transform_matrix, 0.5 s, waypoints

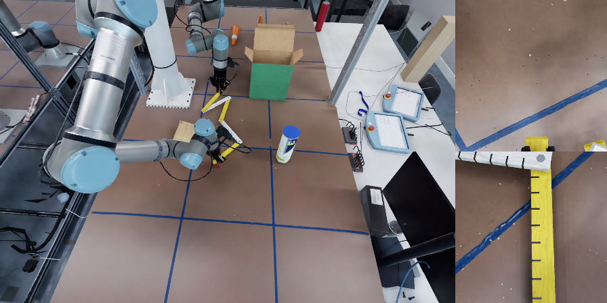R 322 -501 19, 10 16 -98, 75 -66 -3, 22. L 294 -29 49, -4 -8 -100, 89 -46 0, 21. Camera 421 -1128 995, -4 57 -82, 100 7 0
right matrix: 0.654 0.750 0.103 0.322 0.733 -0.661 0.157 -0.501 0.186 -0.027 -0.982 0.019; gripper: 0.022
left matrix: 0.455 0.889 -0.042 0.294 0.886 -0.457 -0.083 -0.029 -0.093 0.000 -0.996 0.049; gripper: 0.021

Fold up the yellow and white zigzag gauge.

right matrix: 0.535 0.841 0.079 0.325 0.823 -0.540 0.177 -0.363 0.191 -0.030 -0.981 0.023; gripper: 0.000
left matrix: 0.550 0.834 -0.051 0.296 0.830 -0.552 -0.076 -0.074 -0.092 0.000 -0.996 0.052; gripper: 0.000
